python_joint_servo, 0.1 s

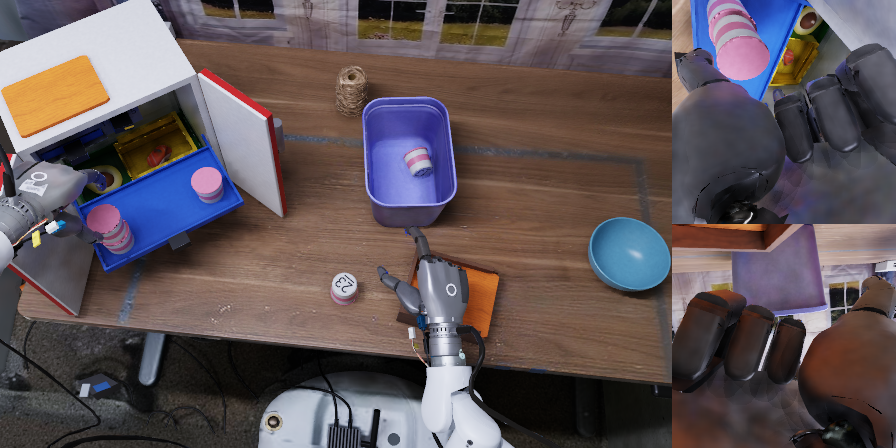R joints -61 -36 -53 -116 -36 -36 -42, 471 -8 112, 65 50 -57, -76 49 -43, 75, tips -67 -120 237, -65 -208 237, -22 -139 132, -6 -145 127, 10 -152 120. L joints 79 43 -51 -116 30 -25 -54, 422 493 266, 11 2 -99, 97 22 11, 74, tips -62 127 223, -63 215 223, -24 151 121, -4 154 117, 18 153 117. Camera 25 59 1118, 44 5 -90, 11 -99 0
right.servo_j([-1.073, -0.628, -0.925, -2.019, -0.623, -0.620, -0.727])
right.gripper.move(0.075)
right.move_thumb(-0.067, -0.120, 0.237)
right.move_index(-0.065, -0.208, 0.237)
right.move_middle(-0.022, -0.139, 0.132)
right.move_ring(-0.006, -0.145, 0.127)
right.move_little(0.010, -0.152, 0.120)
left.servo_j([1.381, 0.745, -0.894, -2.021, 0.529, -0.429, -0.946])
left.gripper.move(0.074)
left.move_thumb(-0.062, 0.127, 0.223)
left.move_index(-0.063, 0.215, 0.223)
left.move_middle(-0.024, 0.151, 0.121)
left.move_ring(-0.004, 0.154, 0.117)
left.move_little(0.018, 0.153, 0.117)

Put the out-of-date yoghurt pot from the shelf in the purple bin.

right.gripper.move(0.077)
right.move_thumb(-0.067, -0.121, 0.237)
right.move_index(-0.064, -0.207, 0.237)
left.servo_j([1.393, 0.710, -0.844, -1.993, 0.592, -0.458, -0.880])
left.gripper.move(0.076)
left.move_index(-0.063, 0.214, 0.223)
